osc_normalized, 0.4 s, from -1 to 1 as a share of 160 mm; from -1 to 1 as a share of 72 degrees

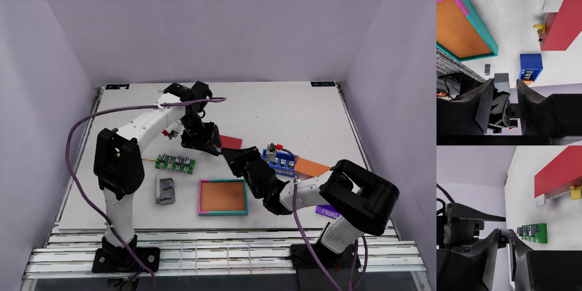R 304 -13 148, 93 34 -16, -7 -24 -97, 15. L 316 24 148, -7 -25 -97, 96 -27 1, 35. Camera -172 7 881, 56 1 -83, -2 -100 -2

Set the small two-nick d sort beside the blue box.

[0.117, -0.387, 0.060, -0.111, 0.026, -0.058, 1.00, 0.075, 0.030, 0.012, 0.016, -0.202, -0.349, 0.17]
